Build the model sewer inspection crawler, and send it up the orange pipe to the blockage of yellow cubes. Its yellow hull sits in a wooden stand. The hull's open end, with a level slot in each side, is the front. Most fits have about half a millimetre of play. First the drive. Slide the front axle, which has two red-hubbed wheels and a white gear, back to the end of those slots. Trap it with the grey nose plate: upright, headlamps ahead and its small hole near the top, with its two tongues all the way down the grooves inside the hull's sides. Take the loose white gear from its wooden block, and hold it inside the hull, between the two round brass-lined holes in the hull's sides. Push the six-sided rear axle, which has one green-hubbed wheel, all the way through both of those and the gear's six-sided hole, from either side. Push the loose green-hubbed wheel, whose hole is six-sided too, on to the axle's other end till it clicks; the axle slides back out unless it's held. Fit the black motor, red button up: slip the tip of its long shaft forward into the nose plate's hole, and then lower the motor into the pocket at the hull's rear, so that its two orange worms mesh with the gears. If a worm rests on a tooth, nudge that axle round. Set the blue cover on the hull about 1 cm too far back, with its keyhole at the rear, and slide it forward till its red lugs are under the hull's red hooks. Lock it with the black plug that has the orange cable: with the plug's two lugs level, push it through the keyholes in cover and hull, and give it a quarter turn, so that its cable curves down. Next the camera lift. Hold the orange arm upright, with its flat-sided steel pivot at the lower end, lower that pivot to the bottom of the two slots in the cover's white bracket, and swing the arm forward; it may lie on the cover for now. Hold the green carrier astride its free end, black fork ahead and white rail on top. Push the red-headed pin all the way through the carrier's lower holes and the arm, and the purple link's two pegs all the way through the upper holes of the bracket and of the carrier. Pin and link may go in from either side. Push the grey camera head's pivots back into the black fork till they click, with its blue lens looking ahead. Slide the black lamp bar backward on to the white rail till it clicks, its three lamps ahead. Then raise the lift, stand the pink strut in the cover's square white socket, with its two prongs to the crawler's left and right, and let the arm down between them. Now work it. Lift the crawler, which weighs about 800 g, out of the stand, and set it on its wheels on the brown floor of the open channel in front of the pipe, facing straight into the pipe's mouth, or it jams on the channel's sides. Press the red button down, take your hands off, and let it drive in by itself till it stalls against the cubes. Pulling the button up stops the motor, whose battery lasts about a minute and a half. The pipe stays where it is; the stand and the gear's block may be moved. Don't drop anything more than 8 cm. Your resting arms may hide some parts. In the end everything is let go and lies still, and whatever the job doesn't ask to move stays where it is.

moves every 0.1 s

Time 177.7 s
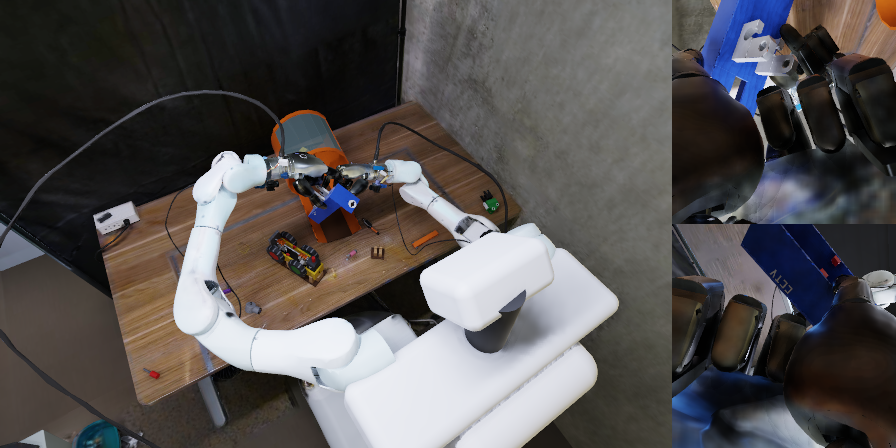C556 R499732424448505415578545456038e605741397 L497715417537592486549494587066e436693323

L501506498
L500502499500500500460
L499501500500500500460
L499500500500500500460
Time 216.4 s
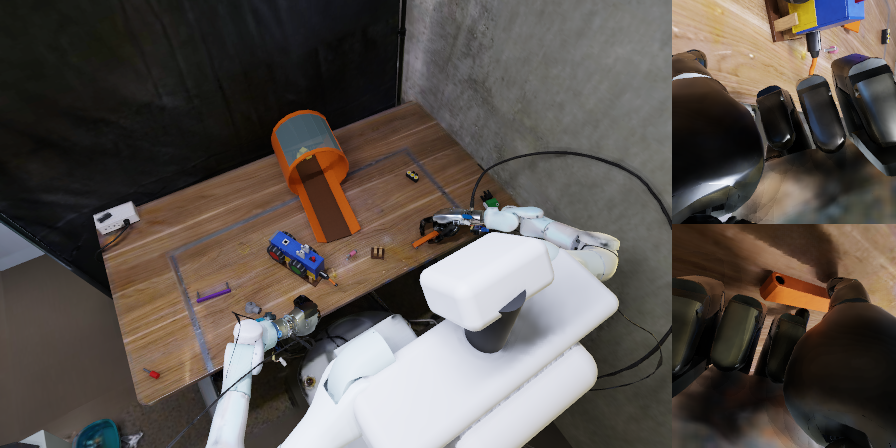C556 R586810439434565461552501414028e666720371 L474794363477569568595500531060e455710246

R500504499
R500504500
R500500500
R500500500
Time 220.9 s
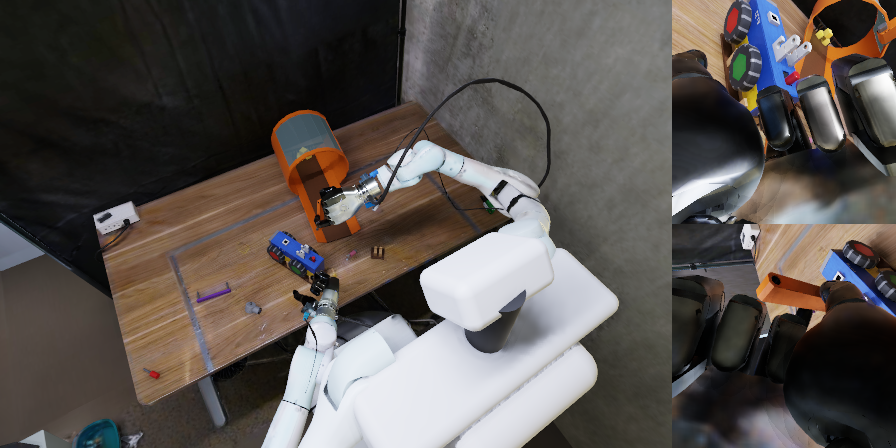C556 R488741417451584525573523565016e624715415 L478776378427530562568514572061e469724241

R464507484512486501490
R472511489511490500490
R473512488511490500490
R474522486510489500490
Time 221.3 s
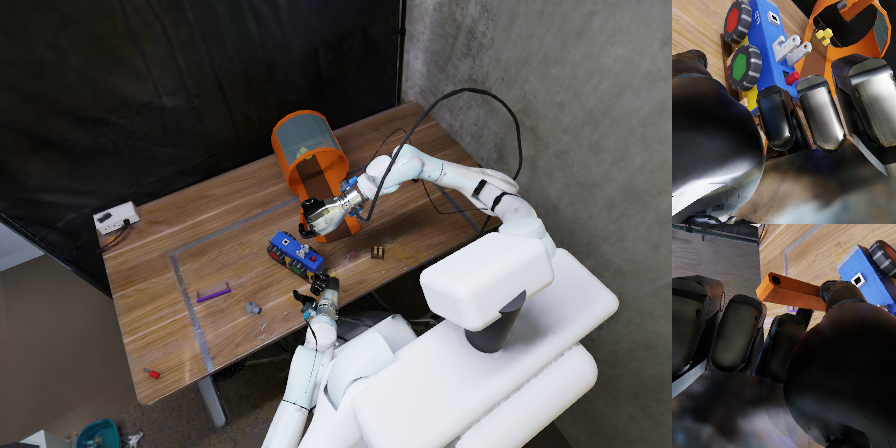C556 R477746414447578532562510578016e613717417 L478776378427530562568514572061e469724241

R476532486510489500490
R489534485506493500490
R501530484502496500490
R504517490
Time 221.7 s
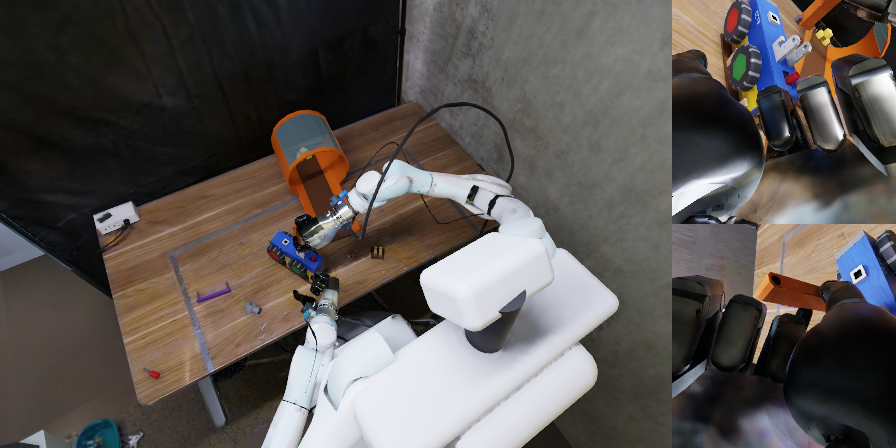C556 R473758410444576534556504583016e610719416 L478776378427530562568514572061e469724241

R504507495
R501499498
R500498499
R500498498
R500498498
R500498499
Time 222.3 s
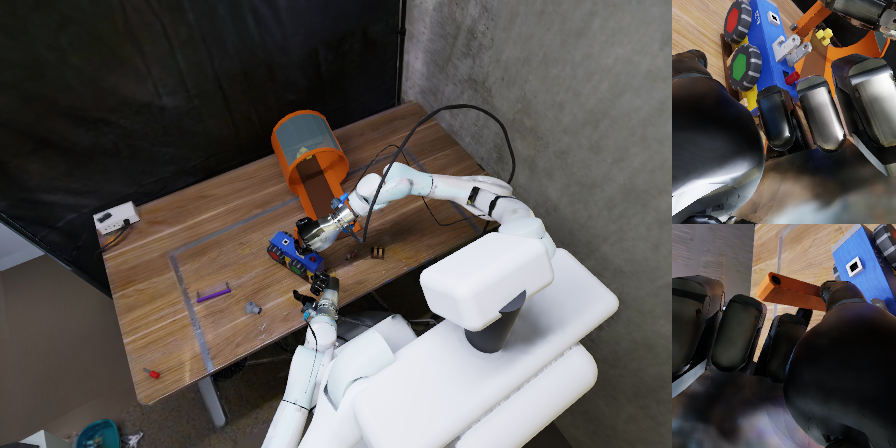C556 R473759409444576533555504583016e611720415 L478776378427530562568514572061e469724241

hold
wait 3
R502501499501502499490
R505502498501504499490
R506503496501504499490
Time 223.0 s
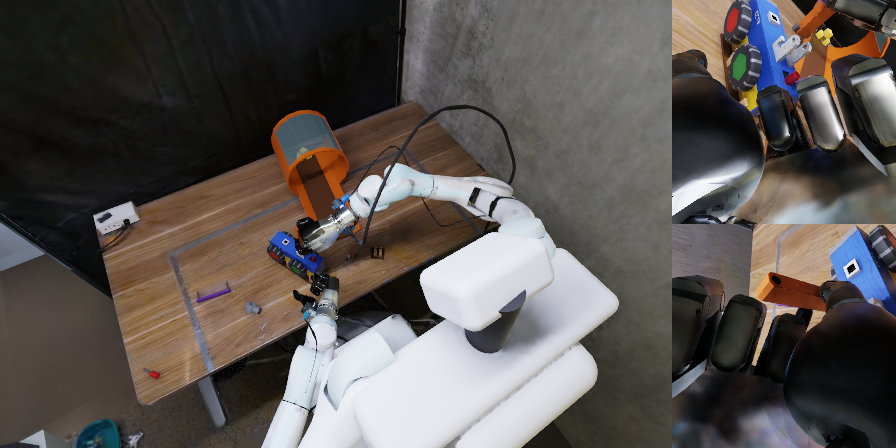C556 R474758409446576536558503581016e611720415 L478776378427530562568514572061e469724241

R504506497
R502508499
R501508500
R501509500
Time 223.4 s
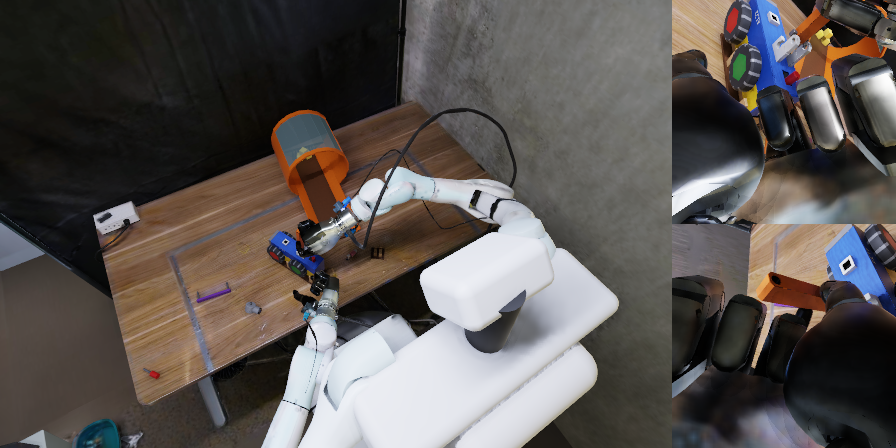C556 R475760409446576537559503581016e612722414 L478776378427530562568514572061e469724241

R501509500
R501508500
R500507500
R500507501
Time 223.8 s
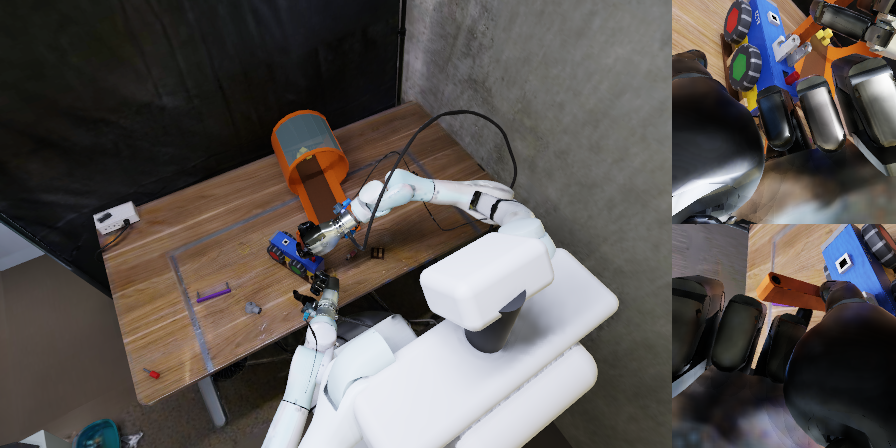C556 R475762409446576537559503581016e612722414 L478776378427530562568514572061e469724241

R500508500
R500510500
R500509500
R501508500
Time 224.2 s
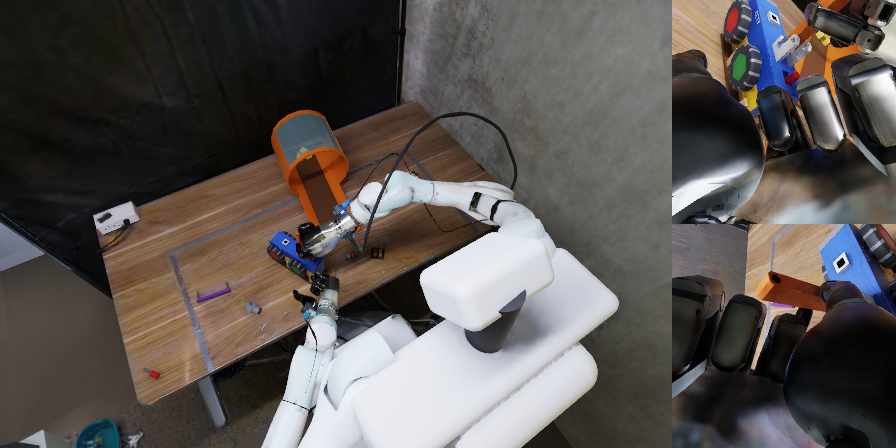C556 R474763409446575537559503581016e612723413 L478776378427530562568514572061e469724241

R501509500
R500500500500500500490
R500500500
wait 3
R502499499501500502490
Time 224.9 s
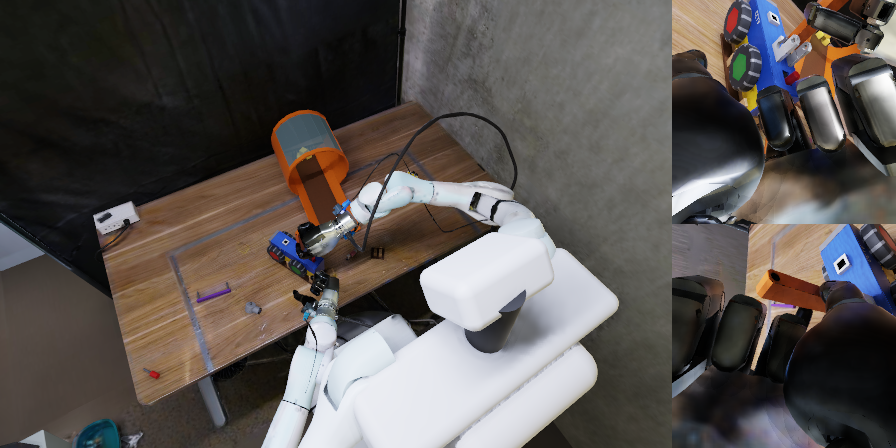C556 R474763409445575537559503581016e613723413 L478776378427530562568514572061e469724241

R503498499502500503490
R503501499
R502504499
R500506500
